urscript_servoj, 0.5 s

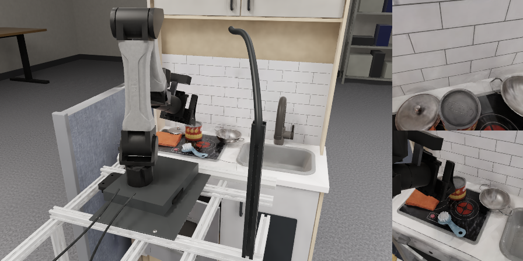R joints 13 98 31 38 24 13, 397 35 149, 88 -20 -44, -23 -97 -1, 73. Camera -578 -332 554, 87 29 -39, 32 -95 0
servoj([0.2356, 1.7131, 0.5469, 0.6682, 0.4110, 0.2280])
rq_move(5)

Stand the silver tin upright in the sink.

servoj([0.2341, 1.7348, 0.5410, 0.6757, 0.4109, 0.2300])
